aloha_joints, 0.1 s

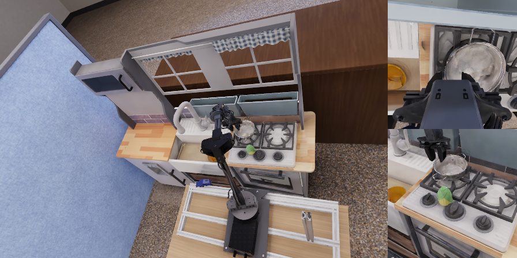R joints 19 23 2 -8 67 17, 349 106 69, 2 -15 -99, 11 -98 15, 27. Camera -202 -259 966, 45 49 -75, 27 -87 -41
[0.338, 0.403, 0.032, -0.146, 1.163, 0.298, 0.48]

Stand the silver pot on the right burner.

[0.332, 0.409, 0.050, -0.140, 1.127, 0.295, 0.47]
